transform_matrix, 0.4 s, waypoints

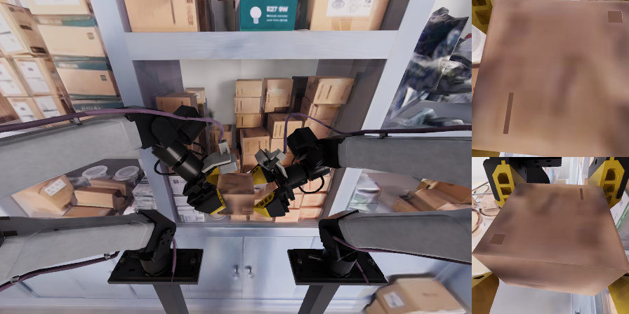R 96 -20 265, -14 90 -40, 99 14 -2, 94. L 91 65 269, 5 -62 -78, -100 -9 0, 81. Camera -240 22 564, 87 1 -49, 1 -100 0
right matrix: -0.036 0.990 -0.139 0.096 0.402 0.141 0.904 -0.020 0.915 -0.024 -0.403 0.265; gripper: 0.094
left matrix: 0.076 -0.996 0.054 0.091 -0.779 -0.093 -0.620 0.065 0.622 0.005 -0.783 0.269; gripper: 0.081

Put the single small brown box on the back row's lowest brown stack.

right matrix: -0.019 0.987 -0.157 0.090 0.398 0.152 0.905 -0.021 0.917 -0.045 -0.396 0.264
left matrix: 0.065 -0.997 0.047 0.092 -0.772 -0.080 -0.630 0.063 0.632 0.005 -0.775 0.271; gripper: 0.070
